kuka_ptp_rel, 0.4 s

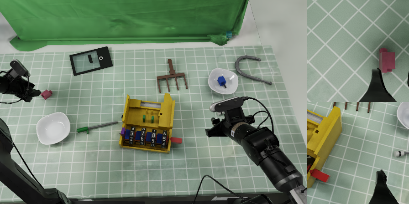R joints 20 60 -42 -8 41 9, 263 -218 186, 58 12 -81, 30 -95 7, 40. L joints 36 124 -97 -33 65 95, 435 473 77, 37 -33 -87, -70 -71 -3, 38. Camera -1 -1 860, 44 0 -90, 0 -100 0

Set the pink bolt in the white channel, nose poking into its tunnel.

R: PTP_REL {A1 -11.71, A2 -3.25, A3 0.55, A4 2.94, A5 0.37, A6 -3.28}
R: GRIP(39.8)
L: PTP_REL {A1 0.14, A2 0.26, A3 -0.33, A4 -0.18, A5 0.52, A6 -0.10}
L: GRIP(39.4)
